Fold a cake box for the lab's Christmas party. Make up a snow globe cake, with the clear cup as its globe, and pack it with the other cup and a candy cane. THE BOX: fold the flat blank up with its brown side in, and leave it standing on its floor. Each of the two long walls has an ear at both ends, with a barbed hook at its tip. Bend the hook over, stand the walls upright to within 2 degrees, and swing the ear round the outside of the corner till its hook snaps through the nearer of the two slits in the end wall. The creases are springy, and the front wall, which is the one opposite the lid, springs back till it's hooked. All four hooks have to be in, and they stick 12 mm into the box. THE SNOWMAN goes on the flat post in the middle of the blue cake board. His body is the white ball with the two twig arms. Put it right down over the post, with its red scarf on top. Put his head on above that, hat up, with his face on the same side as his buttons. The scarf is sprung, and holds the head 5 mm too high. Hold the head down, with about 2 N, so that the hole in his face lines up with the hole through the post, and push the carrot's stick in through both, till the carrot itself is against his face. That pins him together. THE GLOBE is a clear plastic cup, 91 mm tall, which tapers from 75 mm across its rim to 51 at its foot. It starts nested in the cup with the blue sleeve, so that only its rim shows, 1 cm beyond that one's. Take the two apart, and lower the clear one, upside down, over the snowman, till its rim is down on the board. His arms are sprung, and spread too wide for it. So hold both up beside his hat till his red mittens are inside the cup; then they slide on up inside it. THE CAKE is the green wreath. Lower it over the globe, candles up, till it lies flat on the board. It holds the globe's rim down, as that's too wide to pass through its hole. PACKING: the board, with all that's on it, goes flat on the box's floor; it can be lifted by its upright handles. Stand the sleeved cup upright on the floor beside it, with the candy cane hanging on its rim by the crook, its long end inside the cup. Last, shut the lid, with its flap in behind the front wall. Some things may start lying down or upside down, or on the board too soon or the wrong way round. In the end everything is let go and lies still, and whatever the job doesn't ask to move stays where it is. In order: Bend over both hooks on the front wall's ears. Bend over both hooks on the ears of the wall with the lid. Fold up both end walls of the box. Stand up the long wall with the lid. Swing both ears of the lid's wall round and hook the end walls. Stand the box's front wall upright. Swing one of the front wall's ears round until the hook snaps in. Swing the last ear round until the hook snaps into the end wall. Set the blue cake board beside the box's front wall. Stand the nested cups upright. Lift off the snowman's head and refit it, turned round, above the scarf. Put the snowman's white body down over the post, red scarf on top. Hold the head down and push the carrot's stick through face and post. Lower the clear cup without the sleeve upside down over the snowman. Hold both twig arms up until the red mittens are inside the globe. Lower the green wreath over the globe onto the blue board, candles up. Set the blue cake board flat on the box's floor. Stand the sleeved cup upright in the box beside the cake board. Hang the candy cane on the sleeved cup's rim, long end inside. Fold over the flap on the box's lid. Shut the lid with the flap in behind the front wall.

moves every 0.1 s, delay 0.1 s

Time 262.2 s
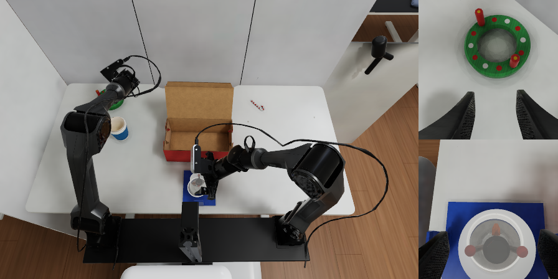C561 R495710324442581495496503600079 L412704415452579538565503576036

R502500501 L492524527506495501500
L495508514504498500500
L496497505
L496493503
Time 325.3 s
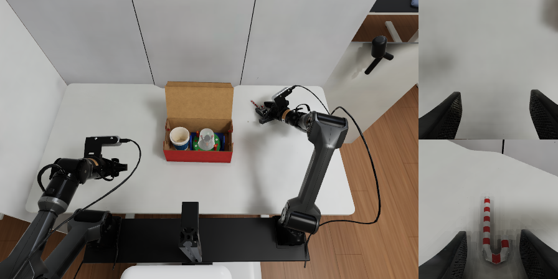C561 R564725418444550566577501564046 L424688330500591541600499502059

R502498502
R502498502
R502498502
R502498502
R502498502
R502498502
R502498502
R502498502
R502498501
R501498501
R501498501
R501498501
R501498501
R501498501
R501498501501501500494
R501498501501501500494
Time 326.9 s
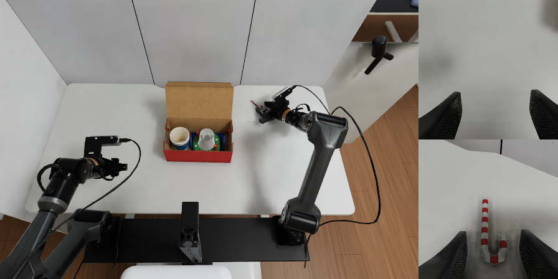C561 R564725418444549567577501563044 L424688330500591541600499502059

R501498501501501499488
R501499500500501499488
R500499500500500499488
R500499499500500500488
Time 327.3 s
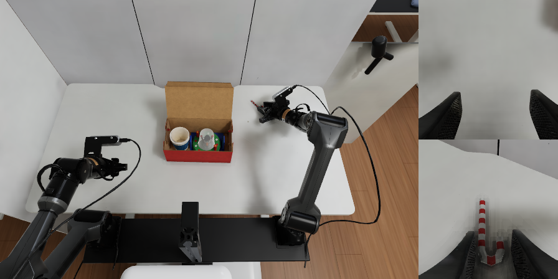C561 R564725419445549568578501562027 L424688330500591541600499502059

R500499499500500500488
R500499499500500500488
R500499499500500500489
R500500499500500500492
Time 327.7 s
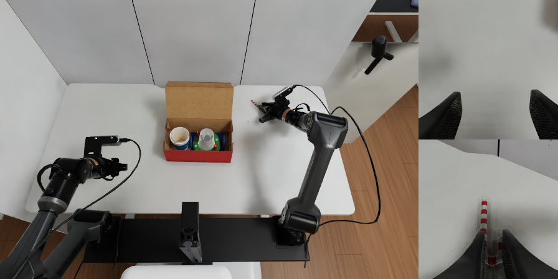C561 R564725419445549568578501563010 L424688330500591541600499502059

R501500499500500500494
hold
hold
hold
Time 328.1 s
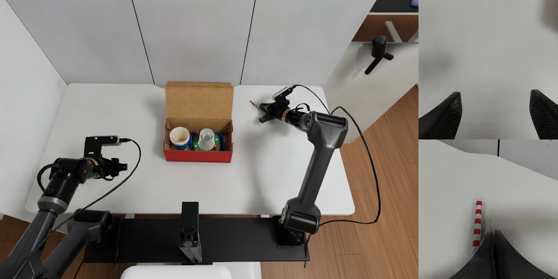C561 R564725419445549568578501563000 L424688330500591541600499502059

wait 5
R499500499500500500540
R499500499500500500540
R499500499500500500532
R500500500500500500512
hold
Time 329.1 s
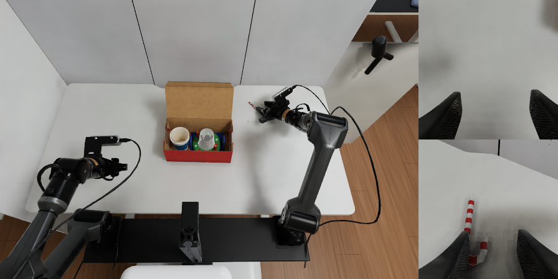C561 R564725419445549568578501563044 L424688330500591541600499502059

hold
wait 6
R497496498
R495493497500501500500
R490495494500503500500
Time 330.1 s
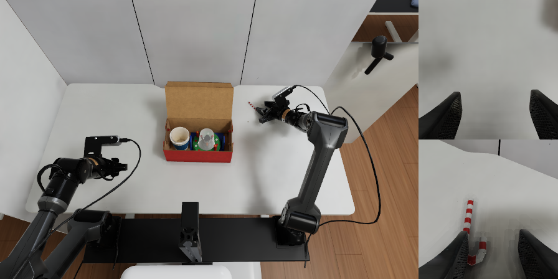C561 R563725418445549567578502563044 L424688330500591541600499502059

R486497494500504500500
R490503497501503499500
R495508500
R500506502
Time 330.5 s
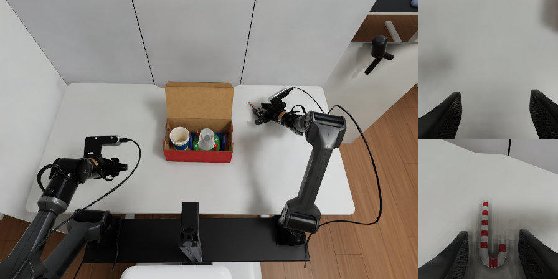C561 R559724416447549569579501561044 L424688330500591541600499502060

R501505501
R501503500
R501502500
R501502500
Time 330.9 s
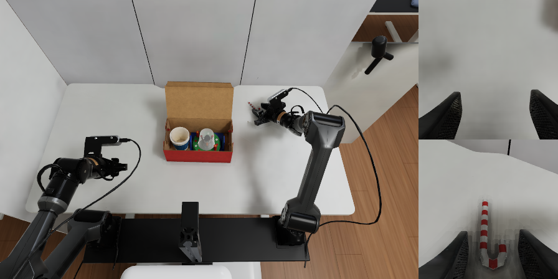C561 R560725416447549569580500560044 L424688330500591541600499502060

R501502500
R500502500
R500502500
R500502500
R500502500
R500502500
R501502500
R501502500
R501502500
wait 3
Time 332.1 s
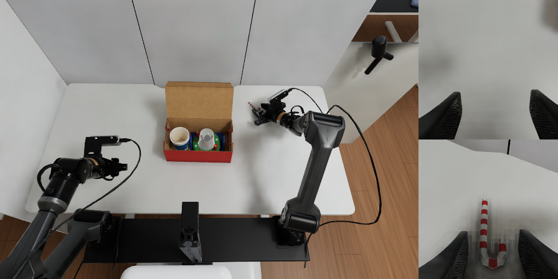C561 R560726416447549569580500560044 L424688330500591541600499502060

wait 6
R500501501
R500500501500500500494
R500500501500500500494
R500499501500500500488
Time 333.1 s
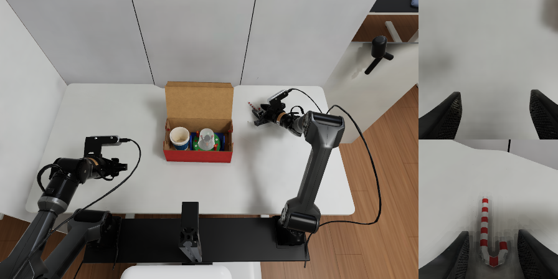C561 R560726416447550569580501560039 L424688330500591541600499502060

R500499501500500500488
R500499501500500500488
R500499501500500500488
R500499501500500500488
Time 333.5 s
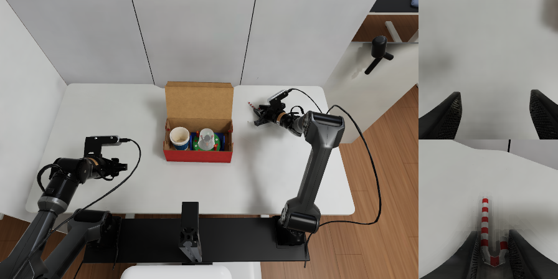C561 R560726416447550569580501560023 L424688330500591541600499502060

R500499501500500500488
R500499501500500500494
R501499501500500500494
R501500501500500500494
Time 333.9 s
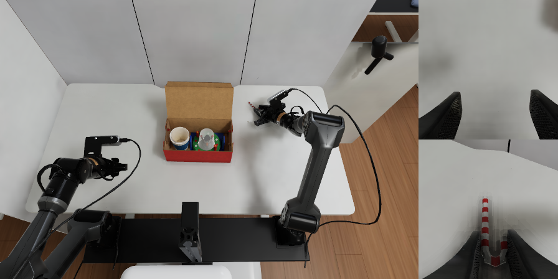C561 R560726416447550569580501560023 L424688330500591541600499502060

R500500500500500500504
R500500500
hold
R500487499
R500474497499501500500
R503463481491514504500
R506458463483526508500
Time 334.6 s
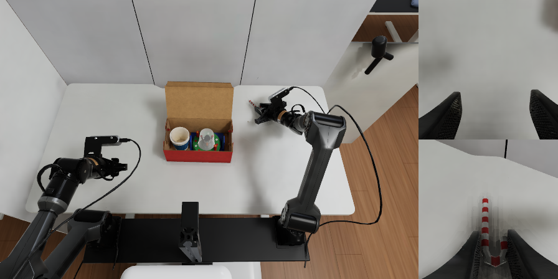C561 R561720415450551570582502557023 L424688330500591541600499502060

R506459447477539513500
R506460439475546516500
R501460436476548522500
R496461434478549526500
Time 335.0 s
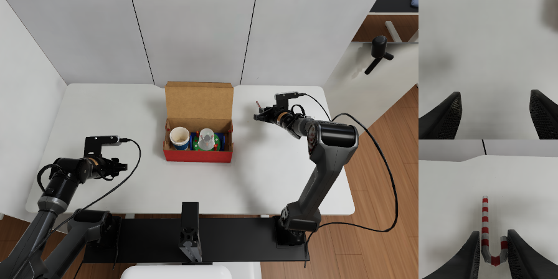C561 R562705397475564573596524512023 L424688330500591541600499502060

R488465439482545528500
R483470444484541528500
R471473447485538529500
R461474447484537531500
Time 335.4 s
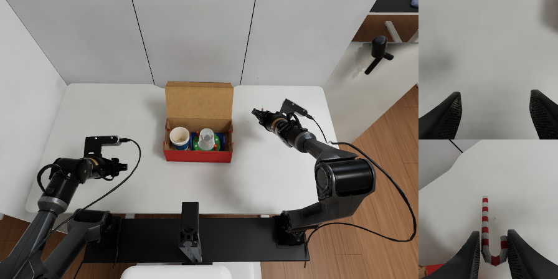C561 R555692380488571569578550462023 L424688330500591541600499502060

R449477452480534531500
R442479458476530531500
R433483467472524528500
R427487471469518525500
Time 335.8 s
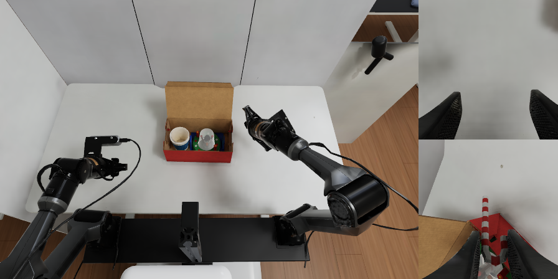C561 R537684366484582555539557428023 L424688330500591541600499502060

R423494478468511520500
R422499482468506518500
R421503487470503516500
R420504490472501515500
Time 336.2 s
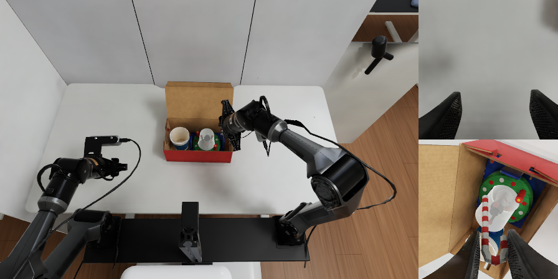C561 R511682362469591528520535409023 L424688330500591541600499502060

R420505493475499515500
R420505496478497515500
R435511497484495513500
R450516498489493510500
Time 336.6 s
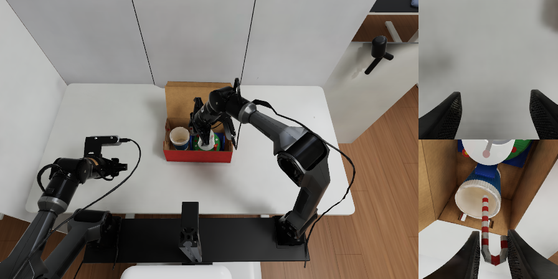C561 R485684362454589506517515403023 L424688330500591541600499502060

R472525497494494505500
R487530498498496502500
R495533498
R497535500
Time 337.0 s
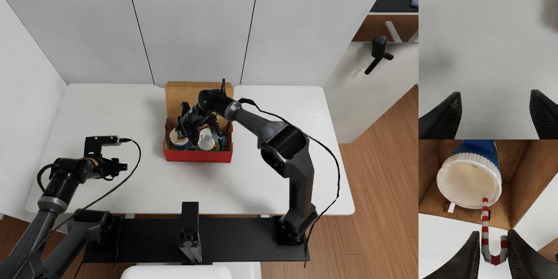C561 R479693362451587499521511403023 L424688330500591541600499502060

R498525500
R499514499
R499505499
R499502499
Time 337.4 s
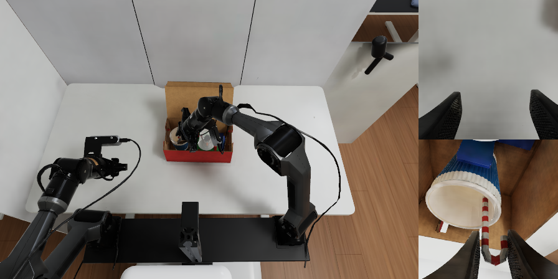C561 R478699362451587499521511403023 L424688330500591541600499502060

R499502499
R500502499
R500502499
R500502499
R499502499
R499502499
R500502499
R500502499
R500502499
R500502499
R500502499
R500502499
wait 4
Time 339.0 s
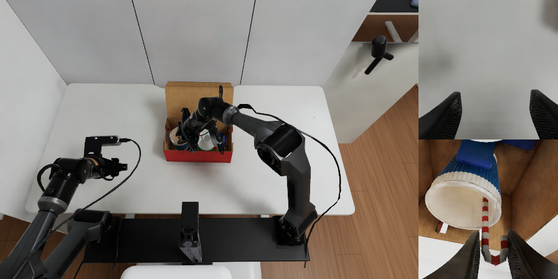C561 R478699361450587499521511403023 L424688330500591541600499502060

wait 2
R499505499
R498510499500499499500
R498513499
R499515500
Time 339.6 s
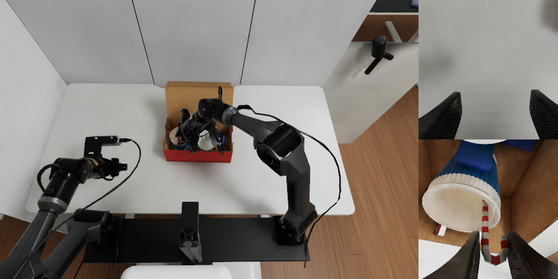C561 R478702361451587499522511403023 L424688330500591541600499502060

R500513500
R500511500
R500510501
R500510501
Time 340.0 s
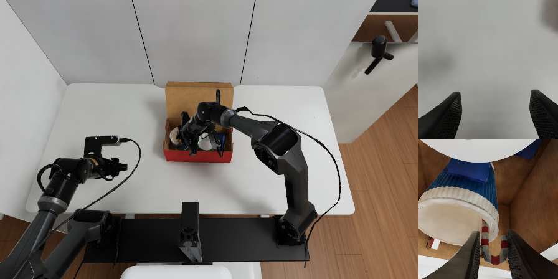C561 R478705361451587499522511403023 L424688330500591541600499502060

R500510501
R500510500
R500506501
R500503501
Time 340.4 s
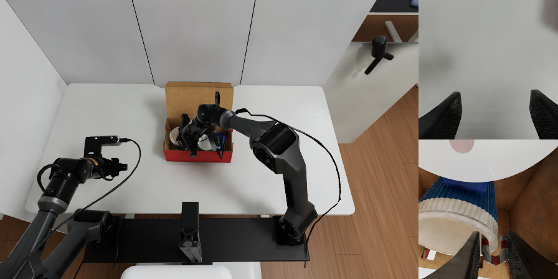C561 R478708361451587499522511403023 L424688330500591541600499502060

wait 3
R500501500
R500501501
R500501501500501500514
R500501500500501500510
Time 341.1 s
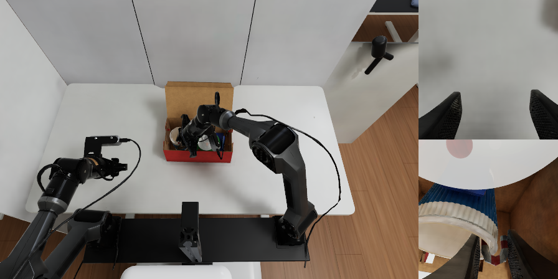C561 R478709361451587499522511403027 L424688330500591541600499502060

R501500500500500500506
hold
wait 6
R509483501
R518466501501501500500
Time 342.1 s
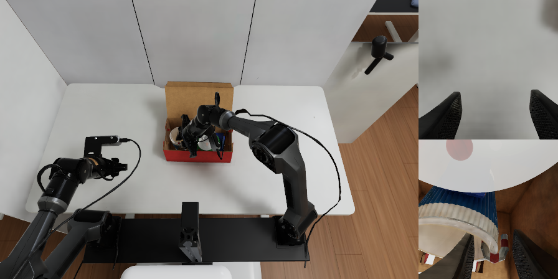C561 R478708361451587499522512403033 L424688330500591541600499502060

R514445516507502504500
R507432531513503506500
R502426544517505508500
R501422550519507509500
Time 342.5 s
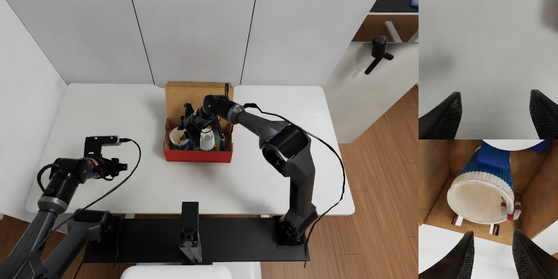C561 R480690369445583509519523405033 L424688330500591541600499502060

R506421551520509508500
R511421552520510507500
R526428551519513503500
R540434550518515500500
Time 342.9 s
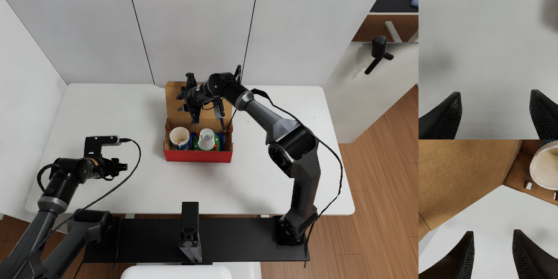C561 R482667385441574532507544411033 L424688330500591541600499502060

R544470537510514496500
R543503525503512493500
R528514512499507495500
R515510505499504497500
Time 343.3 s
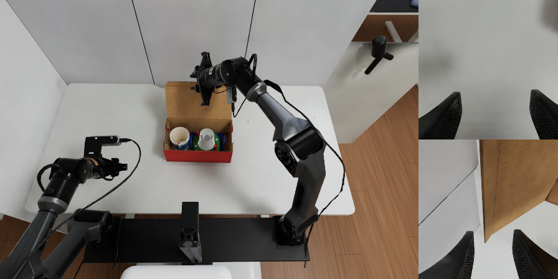C561 R494663395450575543499550413033 L424688330500591541600499502060

R506499503
R502495503
R502494503
R502494503
R502494503
R502494503
R502494503
R502495503
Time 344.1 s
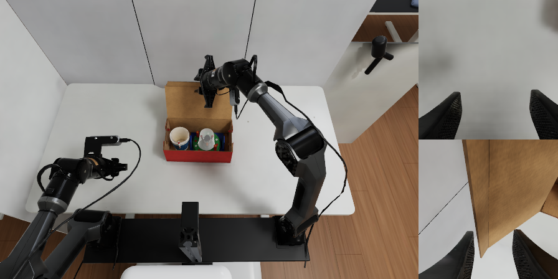C561 R495664395451576543498549413033 L424688330500591541600499502060

R501495502
R500496502
R500497502
R500498501
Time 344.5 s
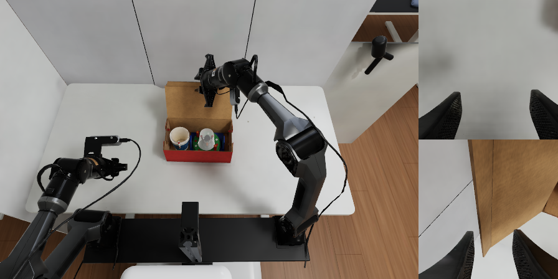C561 R495663395451575545497550413033 L424688330500591541600499502060

R500498501
R500498501
R500498501
R500498501
R500498501
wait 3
R500506505
R500513509
R500520512500499501500
R500527513
R499524508
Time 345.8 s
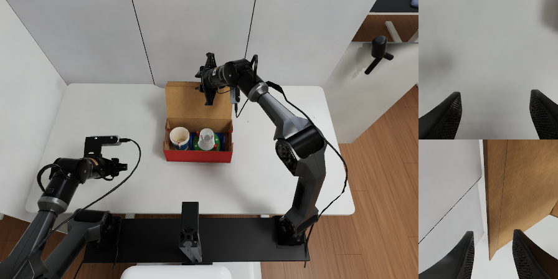C561 R496665399450573547497552415033 L424688330500591541600499502060

R499517504
R499511500499499500467
R499508500499499500467
R499508499499499500482
